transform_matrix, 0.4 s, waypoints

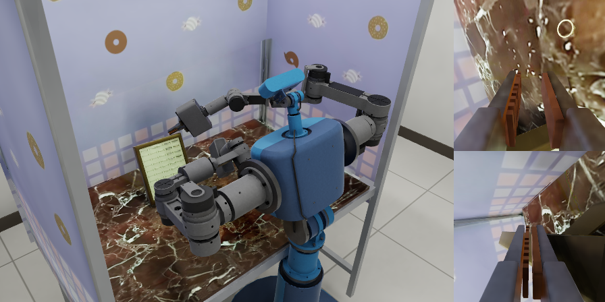R 576 104 232, 47 74 -49, -27 -41 -87, 2. L 432 3 93, 62 -16 -77, -73 23 -64, 13. Camera -654 850 1108, 63 -53 -56, -64 -76 0
right matrix: 0.841 -0.269 0.469 0.576 -0.541 -0.408 0.736 0.104 -0.007 -0.872 -0.489 0.232; gripper: 0.002
left matrix: -0.275 -0.733 0.622 0.432 -0.961 0.226 -0.159 0.003 -0.024 -0.642 -0.766 0.093; gripper: 0.013

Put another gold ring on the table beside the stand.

right matrix: 0.841 -0.270 0.469 0.576 -0.542 -0.407 0.735 0.104 -0.007 -0.872 -0.489 0.232
left matrix: -0.113 -0.523 0.845 0.459 -0.992 0.102 -0.069 0.095 -0.050 -0.846 -0.531 0.163; gripper: 0.012
